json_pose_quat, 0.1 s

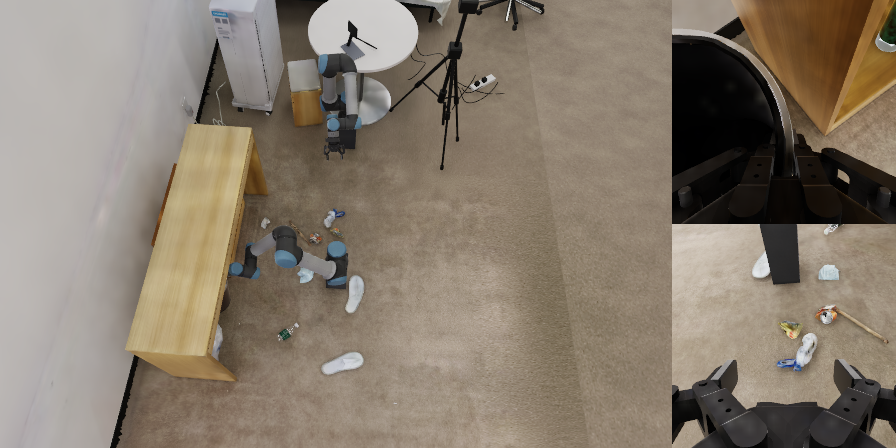R 63 -102 458, -11 71 -70, 99 3 -12, 85. L 726 732 344, 52 -20 -83, -57 -81 -17, 8. Camera -81 1750 3136, 3 -45 -89, -100 -7 0
{"right": {"position": [0.063, -0.102, 0.458], "rotation": [0.317, -0.658, -0.645, -0.227], "gripper": 0.085}, "left": {"position": [0.726, 0.732, 0.344], "rotation": [0.009, 0.904, -0.311, 0.294], "gripper": 0.008}}

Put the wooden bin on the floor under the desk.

{"right": {"rotation": [0.317, -0.658, -0.644, -0.227]}, "left": {"position": [0.763, 0.735, 0.273], "rotation": [0.013, 0.904, -0.328, 0.275], "gripper": 0.000}}
